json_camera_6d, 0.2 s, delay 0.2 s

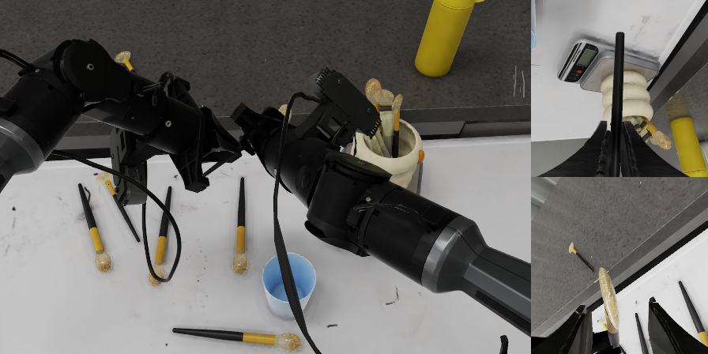R 4 -52 600, -29 -34 89, 71 55 44, 38. L -47 -33 625, 61 24 75, -23 -86 46, 6. Camera 717, 0 -59 -81
{"right": {"position": [0.004, -0.052, 0.600], "rotation": [0.640, -0.763, -0.088, 0.713, 0.548, 0.438], "gripper": 0.038}, "left": {"position": [-0.047, -0.033, 0.625], "rotation": [-0.757, 0.451, 0.473, -0.226, -0.859, 0.459], "gripper": 0.006}}

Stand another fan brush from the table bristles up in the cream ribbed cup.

{"right": {"position": [0.002, -0.057, 0.599], "rotation": [0.645, -0.760, -0.081, 0.702, 0.547, 0.456], "gripper": 0.000}, "left": {"position": [-0.048, -0.034, 0.626], "rotation": [-0.757, 0.451, 0.473, -0.225, -0.859, 0.459], "gripper": 0.000}}
